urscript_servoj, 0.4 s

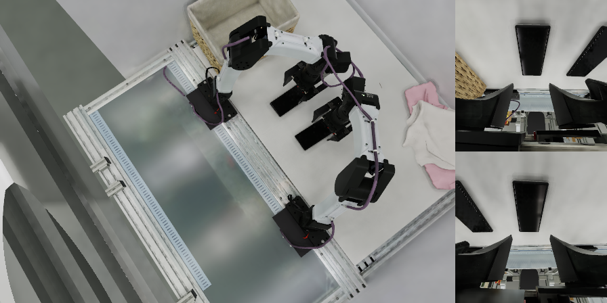R joints 42 113 92 -68 2 44, 244 -52 87, 4 -3 -100, 0 -100 3, 79. L joints -32 103 81 -68 0 -33, 243 130 98, -2 0 -100, 0 -100 0, 80. Camera -190 -40 1043, 9 13 -99, 81 -58 0
servoj([0.7367, 1.9730, 1.6075, -1.1915, 0.0304, 0.7612]) # right
rq_move(3) # right
servoj([-0.5627, 1.8015, 1.4193, -1.1912, 0.0018, -0.5722]) # left
rq_move(2) # left

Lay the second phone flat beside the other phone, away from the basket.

servoj([0.7369, 1.9410, 1.6213, -1.2056, 0.0316, 0.7613]) # right
rq_move(0) # right
servoj([-0.5640, 1.7980, 1.4319, -1.2045, -0.0029, -0.5773]) # left
rq_move(0) # left
